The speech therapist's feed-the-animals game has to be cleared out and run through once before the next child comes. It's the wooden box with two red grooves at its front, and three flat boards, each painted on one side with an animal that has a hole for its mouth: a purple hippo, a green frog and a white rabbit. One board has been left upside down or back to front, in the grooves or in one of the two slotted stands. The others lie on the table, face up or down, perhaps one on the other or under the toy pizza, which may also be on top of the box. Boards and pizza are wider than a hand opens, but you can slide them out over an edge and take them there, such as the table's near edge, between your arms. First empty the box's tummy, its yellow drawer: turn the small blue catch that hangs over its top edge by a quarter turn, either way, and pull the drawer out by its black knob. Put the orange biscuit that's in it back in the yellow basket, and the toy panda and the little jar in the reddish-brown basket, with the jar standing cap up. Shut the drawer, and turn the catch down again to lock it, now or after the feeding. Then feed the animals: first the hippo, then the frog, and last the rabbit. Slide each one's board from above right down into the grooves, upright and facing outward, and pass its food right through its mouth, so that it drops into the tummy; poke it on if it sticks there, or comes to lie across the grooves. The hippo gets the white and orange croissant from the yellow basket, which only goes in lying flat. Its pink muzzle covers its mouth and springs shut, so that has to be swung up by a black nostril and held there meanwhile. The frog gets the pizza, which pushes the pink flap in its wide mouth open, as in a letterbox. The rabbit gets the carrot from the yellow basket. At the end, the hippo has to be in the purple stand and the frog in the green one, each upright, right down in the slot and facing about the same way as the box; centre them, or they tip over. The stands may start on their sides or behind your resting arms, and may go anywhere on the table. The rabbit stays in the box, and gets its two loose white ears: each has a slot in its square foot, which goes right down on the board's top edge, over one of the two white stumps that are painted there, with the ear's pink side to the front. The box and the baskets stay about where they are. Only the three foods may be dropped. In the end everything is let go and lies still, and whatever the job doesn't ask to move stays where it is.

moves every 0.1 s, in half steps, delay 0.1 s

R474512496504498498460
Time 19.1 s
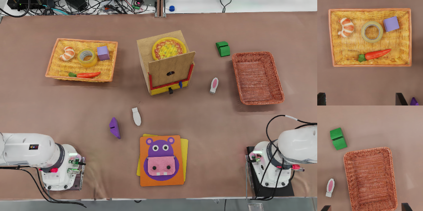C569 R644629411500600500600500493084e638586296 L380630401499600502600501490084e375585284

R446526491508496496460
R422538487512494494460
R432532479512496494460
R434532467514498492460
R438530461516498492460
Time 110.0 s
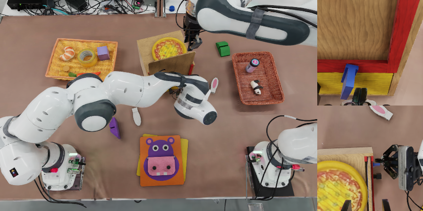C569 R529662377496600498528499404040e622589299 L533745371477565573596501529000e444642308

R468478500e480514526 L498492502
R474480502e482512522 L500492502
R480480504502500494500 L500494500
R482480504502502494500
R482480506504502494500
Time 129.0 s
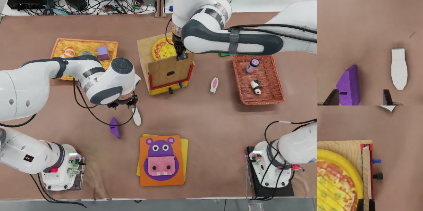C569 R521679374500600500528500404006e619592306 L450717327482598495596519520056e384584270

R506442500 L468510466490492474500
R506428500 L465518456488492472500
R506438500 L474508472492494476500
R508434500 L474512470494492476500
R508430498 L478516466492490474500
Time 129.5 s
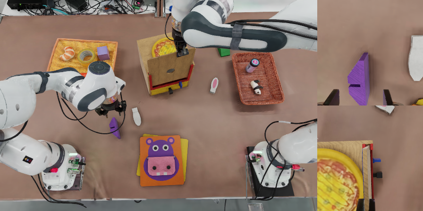C569 R521672375501600500528499404006e618592306 L441723319492598485596511524056e379584263

R510422498 L475524458490490470500
R510436498 L482514472494492476500
R512424496 L494500488500496482500
R512412496 L512484504504498488500
R514396496 L526476510504500490500
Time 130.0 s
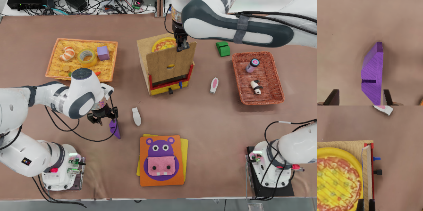C569 R520662375501600500528499404006e618592305 L434730312501598478596505528056e376584261

R514386496 L528474512504500490500
R512384496 L528476510504500490500
R512386496 L526478510504500490500
R510388498 L520482508502500494500
R508390502 L512490506
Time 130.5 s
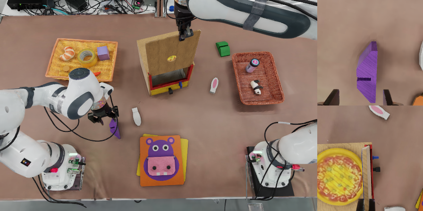C569 R521645374501600500527500404006e617592305 L437727313505598480596501528056e374585260

R506414506 L506496502
R502446514
R502476522
R518492536502484500494 L500504498
R533492548504468498494 L500504498
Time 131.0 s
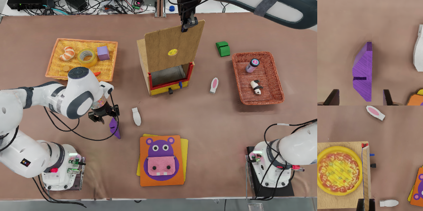C569 R521632372499600498529498404006e615593306 L438726314506598481596499528056e373585259

R547488559504456498494 L500504498
R557484563504450498494 L500504498
R547484551504464500494 L500504498
R543486547504466500494
R540488538504468500494
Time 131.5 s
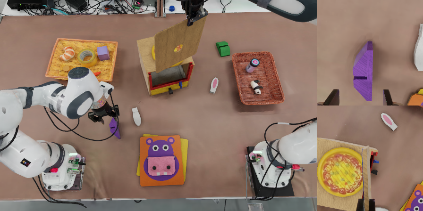C569 R528632379500600498553499415006e617594309 L438726314506598481596500528056e373585259

R538488536504466500494
R530488528504476500494
R528488526504480498494 Le510500498
R526488524504482498494 Le510500494
R526490524504480498494
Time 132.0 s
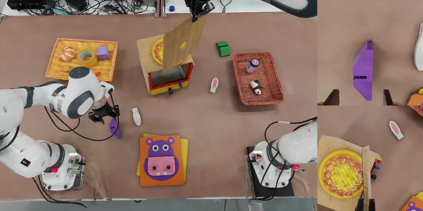C569 R531631383500600498566499425006e618594309 L438726314506598480596500529056e374585259

R528490528504480500494
R530490530504480500494
R532492530504482498494
R526492524504486498494
R520492520504492498494
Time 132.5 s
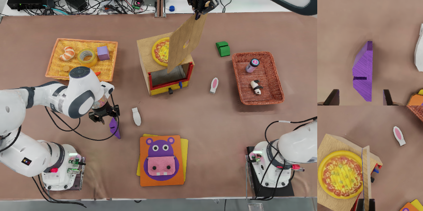C569 R534631385500600498574499433006e619594310 L438727314506598480596500528056e375585259

R516492516504496498494
R514492514
R514492516
R516492516
R514492514
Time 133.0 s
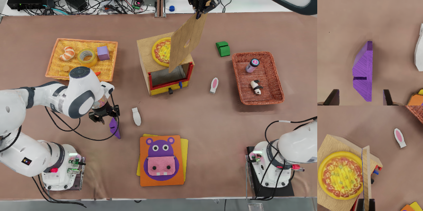C569 R535631386500600500575499434006e619594310 L438727314506598480596500528056e375585259

R510494510
R504498504
hold
hold
hold
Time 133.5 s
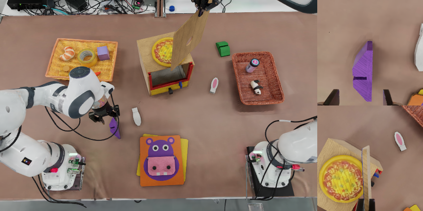C569 R536630387500600500575500434006e620594310 L438727314506598480596500528056e375585259

hold
R514502512500484500494
R528502526500468500494
R540504536500454500494
R547506543500450500494
R545510545500448500494
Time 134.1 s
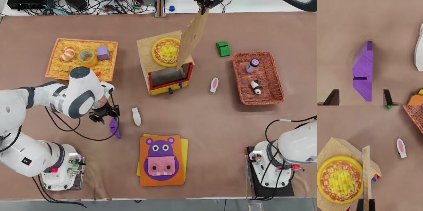C569 R541630391501600500587500450006e621594311 L438727314506598480596500528056e375585259

R543514543500448502494
R540516540500448502494
R540520540500446502494
R537524542502446502494
R537526542502446500494
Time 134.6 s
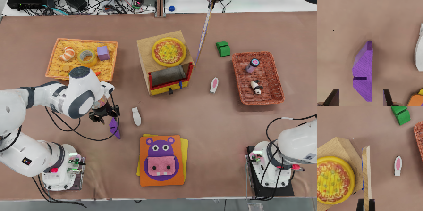C569 R549632399500600499598499480006e624595314 L438727314506598480596500528056e375585259

R537530544504448500494
R535532542504448500494
R535536542504448502494
R537536542502446500494
R539538542502446500494
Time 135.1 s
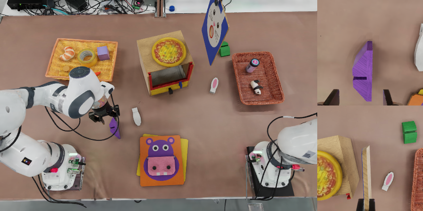C569 R558636407500600499599500515006e627596316 L438726314506598480596500528056e375585259

R539540542502446500494
R537540542504446502494
R537542542504446502494
R537544542504448500494
R540544540504448500494 Le504502490
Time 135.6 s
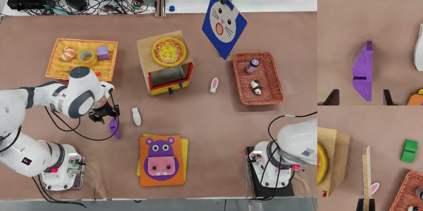C569 R567641415500600499587501549006e631597320 L438726314506598480596500528056e375585258

R538546540502446500494 Le504502490
R538548540502446500494
R537552542502446500494e514504508
R535554542502446502494e514504508
R537556542504446500494
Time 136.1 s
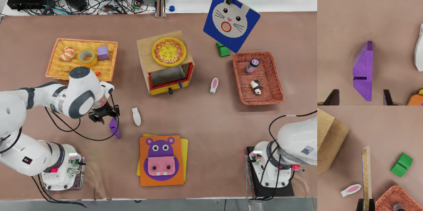C569 R576649424500600499562501579006e635600324 L438726314506598480596500528056e376585258

R540558540504448500494
R542560541504448500494
R544562541504448500494
R543566543504448500494
R542568541502446500494
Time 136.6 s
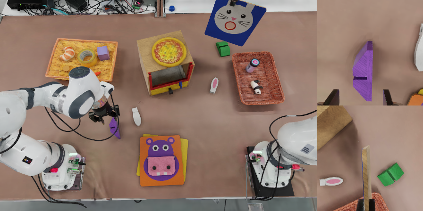C569 R584659432499600499531501595006e639603327 L438726314506598480596500528056e376585258

R540570540502446500494
R538570540502446500494
R536570540502446500494
R536570540502446502494
R522550528502462502494
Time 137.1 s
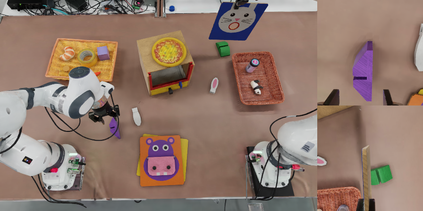C569 R593670439500600499499501600006e642607332 L438726314506598480596500528056e376585258

R512550520504472502494
R506548514504480502494
R502546510504482500494
R502544506502486500494
R500542500502490500494 Le504502490
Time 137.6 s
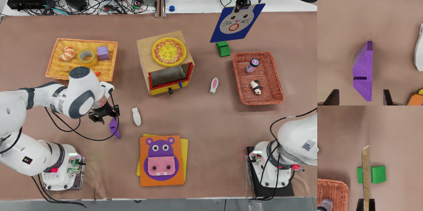C569 R597679444500600499482501598006e645611335 L438726314506598480596500528056e376585257

R498538498504494500494 Le506502490
R498534496
R498532494
R500530492
R500528494
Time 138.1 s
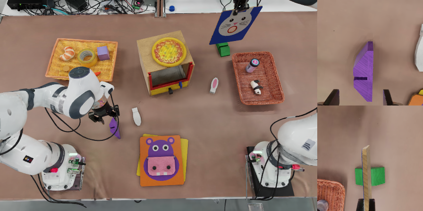C569 R597684445499600499480501598006e646612336 L438726314506598480596500528056e377585256

R500528494
R498524494
R498520494
R498516494
R500512494
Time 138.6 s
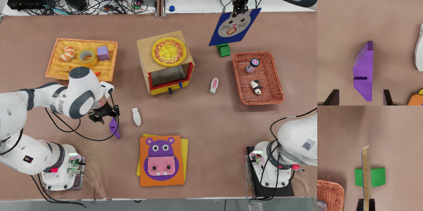C569 R597686445499600499479501598006e647612336 L438726314506598480596500528056e377585256

R500510496
R502508494
R502504494
R504498494
R504494494
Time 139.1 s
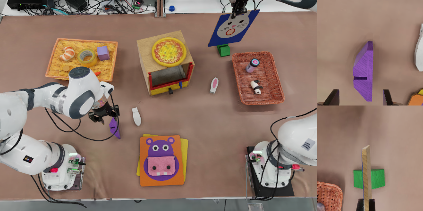C569 R596689445498600500478500598006e647612336 L438726314506598480596500528056e377585256

R504490494
R504492496
R502494496
hold
hold
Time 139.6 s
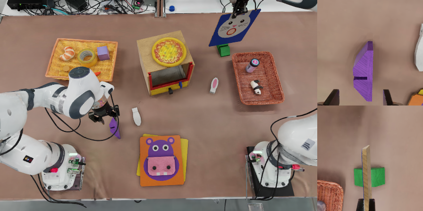C569 R597687444500600501479499598006e647611335 L438726314506598480596500528056e377585256

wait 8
R496506502
R496512500498500498494
R494516500
R494520500500500496494
R494518502
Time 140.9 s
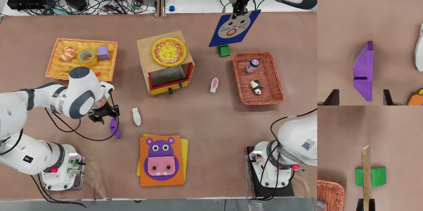C569 R597688443500600500479500598006e647610335 L438726314506598480596500528056e377585256

R494514504
R498508506
R500506508
R500504506
R498504506
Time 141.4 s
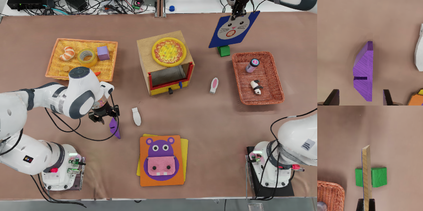C569 R596690443502600501479500598006e647611335 L438726314506598480596500528056e377585256

R498502504
R498500504
hold
hold
hold
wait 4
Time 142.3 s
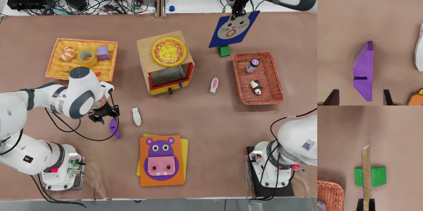C569 R596690444502600501479500598006e646611335 L438726314506598480596500528056e377585256

hold
R498506498
R500510498
R500514498
R500516498
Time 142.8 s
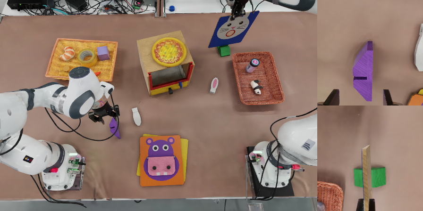C569 R596691444502600501479500598006e646612336 L438726314506598480596500528056e377585256

R500518498
R500520498
R502520498
R502520498
R502516496
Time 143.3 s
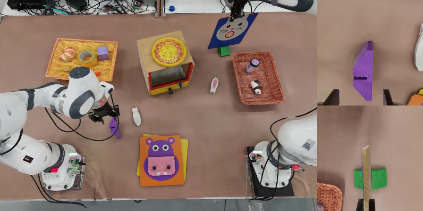C569 R596693444501600500479500598006e647613337 L438726314506598480596500528056e377585256

R502512496
R502508494
R502506494
R502504494
R502504494
R504504494
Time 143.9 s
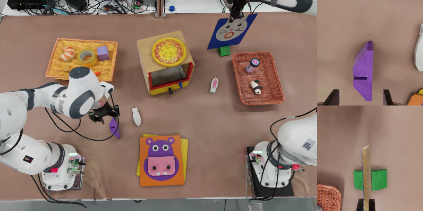C569 R595695444501600500479500598006e647613337 L438726314506598480596500528056e377585256

R504502494
R506498494
R508494494
R508492494
R508492494
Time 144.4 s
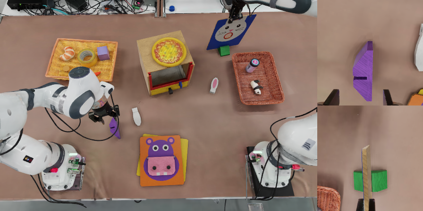C569 R595696444501600500479500598006e647613337 L438726314506598480596500528056e377585256

R508494494
R506496494
R502498496
hold
hold
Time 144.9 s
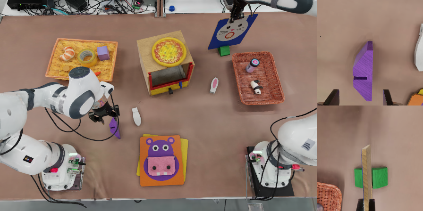C569 R596695444503600501479499598006e647612336 L438726314506598480596500528056e377585256

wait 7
R498508500
R498514500
R498514500
R496518500
R496520502
R496518502
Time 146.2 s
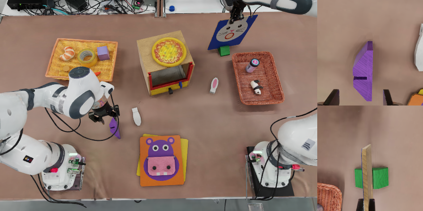C569 R596696443503600501479500598006e647612336 L438726314506598480596500528056e377585256

R496514502
R496510504
R496508504
R496506504
R496506504
R496506504
R496506504
R496506504
